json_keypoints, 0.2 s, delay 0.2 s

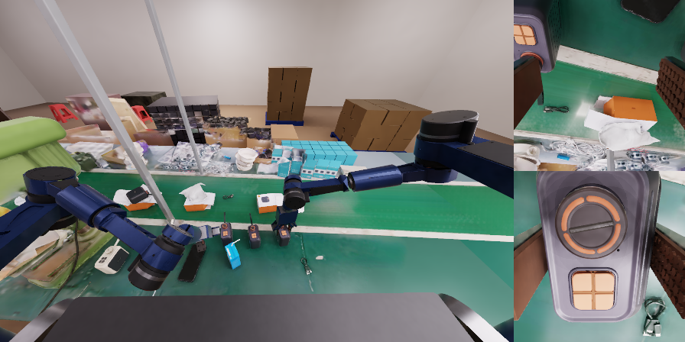R 393 -131 86, 0 0 -100, 18 -98 0, 54. L 333 216 171, 46 14 -88, -28 96 0, 67. Base. Camera 19 1 760, 79 -1 -62, -1 -100 0
{"right": {"points": [393.2, -130.9, 206.5, 386.4, -94.6, 86.5, 399.6, -167.4, 86.5]}, "left": {"points": [278.1, 199.8, 276.6, 321.2, 257.9, 171.3, 345.5, 174.3, 171.2]}, "base": [0.0, 0.0, 0.000]}

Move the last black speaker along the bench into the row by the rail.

{"right": {"points": [394.4, -113.0, 202.1, 388.5, -82.1, 82.1, 399.8, -144.3, 82.1]}, "left": {"points": [278.3, 199.7, 276.6, 321.0, 258.5, 171.5, 345.8, 173.7, 171.2]}}
